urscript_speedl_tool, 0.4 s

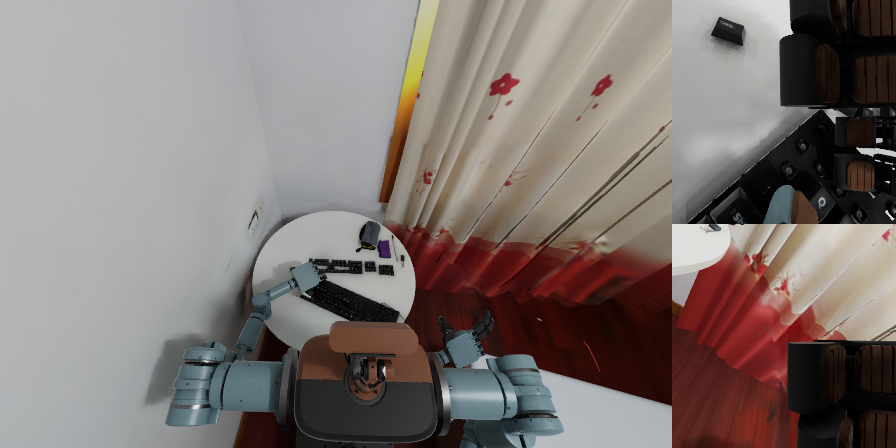R 488 1034 367, 1 62 78, -100 2 -1, 144, tips -79 -43 124, -125 -203 92, -100 -217 87, -14 -82 62, 6 -92 53. L -87 1149 587, -19 95 24, 60 -7 80, 28, tips -72 80 103, -72 116 108, -51 129 109, -12 82 61, 8 92 54. Camera 1176, 1 77 64, 100 -1 0

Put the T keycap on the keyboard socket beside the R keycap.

speedl(in_tool([0.000, 0.000, 0.000, 0.00, 0.00, 0.00]), a=5) # right
rq_move(2) # right
set_thumb([0.000, 0.000, 0.000]) # right
set_index([0.000, 0.000, 0.000]) # right
set_middle([0.000, 0.000, 0.000]) # right
set_ring([0.000, 0.000, 0.000]) # right
set_little([0.000, 0.000, 0.000]) # right
speedl(in_tool([0.005, 0.002, -0.018, -0.01, 0.02, 0.00]), a=5) # left
rq_move(202) # left
set_thumb([0.000, 0.000, 0.000]) # left
set_index([0.000, 0.000, 0.000]) # left
set_middle([0.000, 0.000, 0.000]) # left
set_ring([0.000, 0.000, 0.000]) # left
set_little([0.000, 0.000, 0.000]) # left
